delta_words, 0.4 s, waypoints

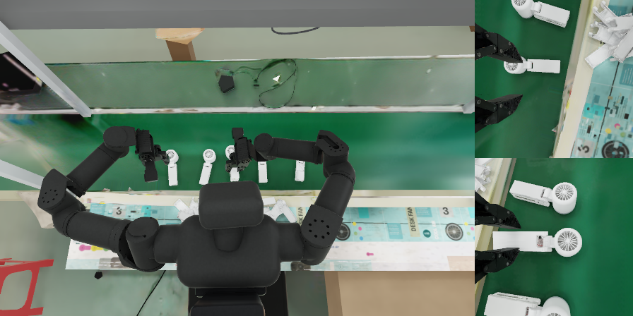R -28 1270 385, -20 98 -2, 97 20 11, 37. L -363 1185 387, -8 100 2, -98 -7 -19, 62. Camera 1323, -1 94 33, 100 1 0

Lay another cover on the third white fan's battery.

R down 8 away 1 tipaway 0 close 11 L open 1
